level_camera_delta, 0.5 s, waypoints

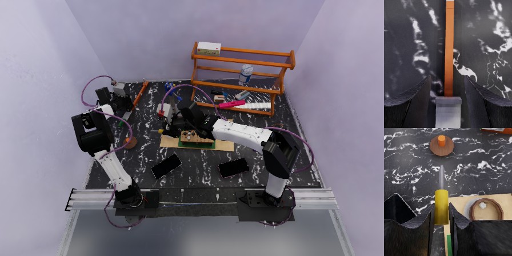R -150 660 378, -90 40 14, 15 -1 99, 17. L -405 791 639, 22 55 80, 97 0 -26, 42. Camera 845, -3 86 51, 100 4 0

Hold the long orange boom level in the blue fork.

R598433607500521505483 L505490509504503499501
